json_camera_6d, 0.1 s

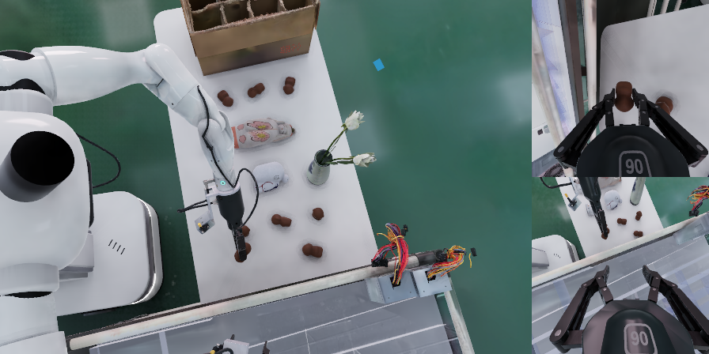R -38 383 928, 19 -26 95, 98 13 -16, 74. L -76 234 1231, 13 85 52, -29 -46 84, 39. Camera 1333, 0 -24 -97
{"right": {"position": [-0.038, 0.383, 0.928], "rotation": [0.085, -0.956, -0.279, 0.978, 0.134, -0.161], "gripper": 0.074}, "left": {"position": [-0.076, 0.234, 1.231], "rotation": [-0.948, 0.259, -0.185, -0.290, -0.464, 0.837], "gripper": 0.039}}

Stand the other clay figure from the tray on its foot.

{"right": {"position": [-0.038, 0.383, 0.928], "rotation": [0.084, -0.957, -0.279, 0.978, 0.133, -0.162], "gripper": 0.074}, "left": {"position": [-0.063, 0.232, 1.226], "rotation": [-0.981, 0.194, -0.031, -0.126, -0.501, 0.856], "gripper": 0.000}}
